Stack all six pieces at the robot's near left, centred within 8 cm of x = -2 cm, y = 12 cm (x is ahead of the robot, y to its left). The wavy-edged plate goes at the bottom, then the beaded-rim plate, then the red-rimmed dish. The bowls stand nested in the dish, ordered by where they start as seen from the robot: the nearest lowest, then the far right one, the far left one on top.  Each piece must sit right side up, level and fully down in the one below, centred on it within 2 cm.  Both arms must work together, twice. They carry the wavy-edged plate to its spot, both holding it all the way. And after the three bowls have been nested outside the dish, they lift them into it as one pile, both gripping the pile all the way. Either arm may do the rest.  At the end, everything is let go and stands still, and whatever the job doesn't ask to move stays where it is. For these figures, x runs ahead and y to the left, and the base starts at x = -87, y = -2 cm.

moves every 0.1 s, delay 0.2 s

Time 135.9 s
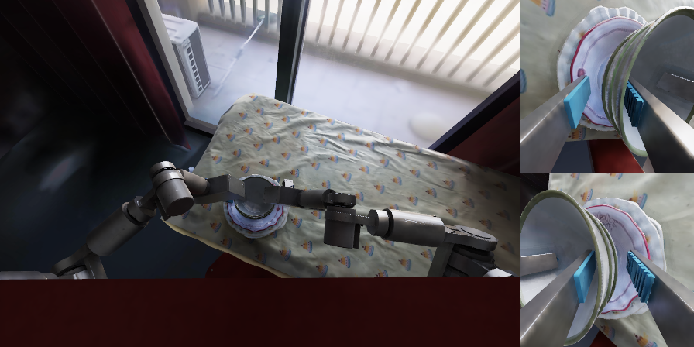C562 R510669319461585534591541500036e600610272 L482669318540590517591459501036e410620260 E500562

R507486500 L493485500
R508485501 L492486501
R514481504 L486481504
R520477506 L480477506
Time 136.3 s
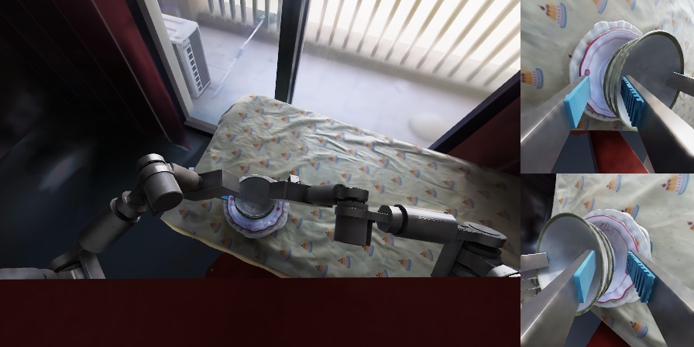C562 R513663319461585534591542500036e604608274 L479663318540590517591459501036e409619262 E500562

R524473508 L476474507
R527471510 L474471508
R516484506 L485483505
R503497501 L497496502
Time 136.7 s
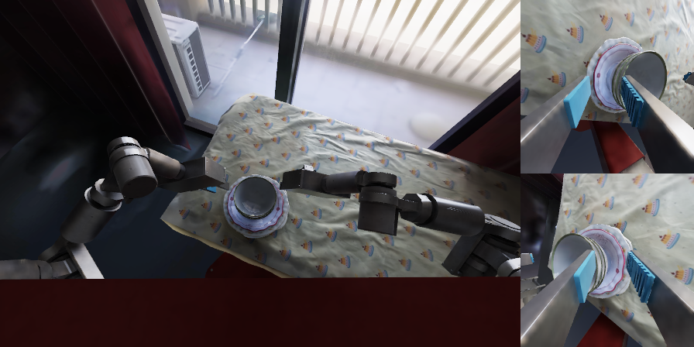C562 R522652322461585534591542500036e610605276 L470652321540590517591459501036e405617266 E500562

hold
hold
hold
hold
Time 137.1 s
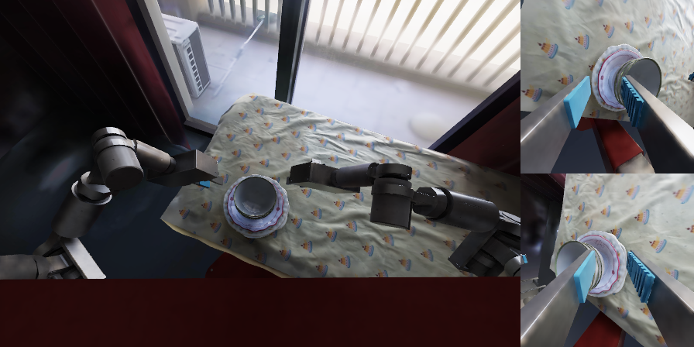C562 R525649323461585535591541500036e613603277 L467649322540590518591459501036e403616268 E500562

hold
hold
hold
hold
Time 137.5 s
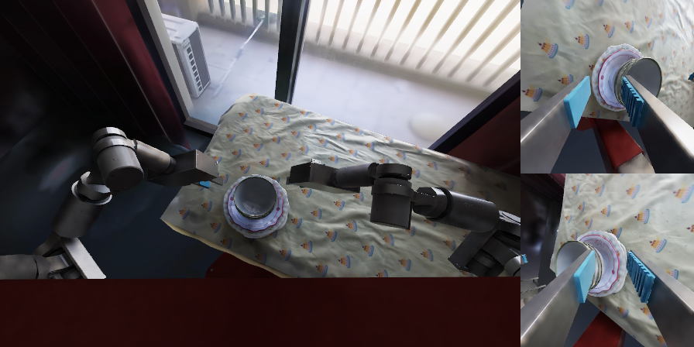C562 R525649323461585535591541499036e613603277 L467649322540590518591459501036e403616268 E500562

hold
hold
hold
hold
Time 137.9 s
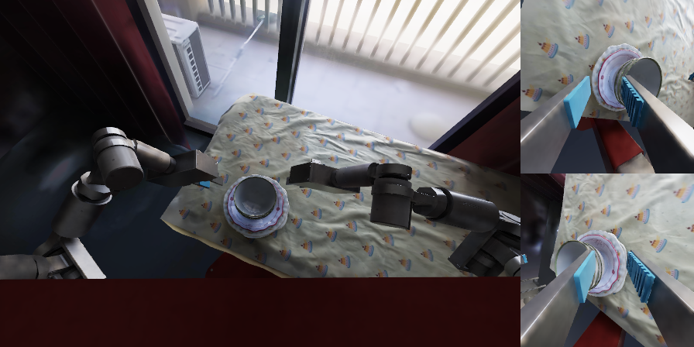C562 R525649323461585535591542500036e613603277 L467649322540590518591459501036e403616268 E500562

hold
hold
hold
hold
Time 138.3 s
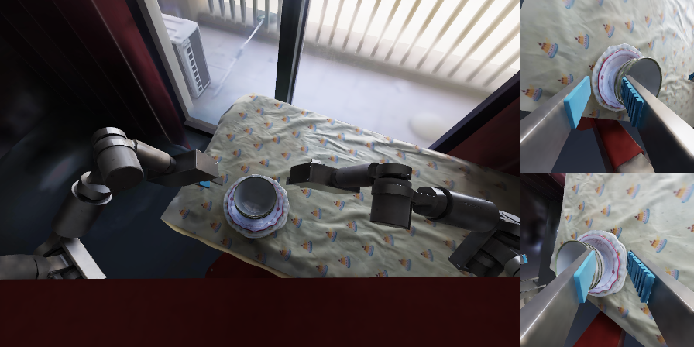C562 R525649323461585535591542499036e613603277 L467649322540590518591459501036e403616268 E500562

done
